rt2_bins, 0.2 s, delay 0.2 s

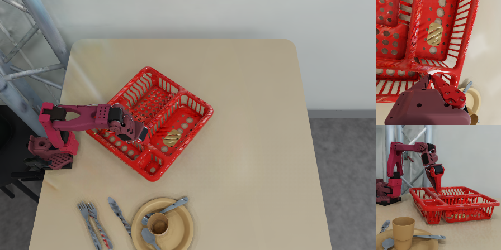R 261 -29 105, 34 -5 -94, 83 -46 33, 0. Camera 352 -380 912, 2 44 -90, 100 -6 -1

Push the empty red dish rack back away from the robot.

0 124 142 128 127 133 147 255
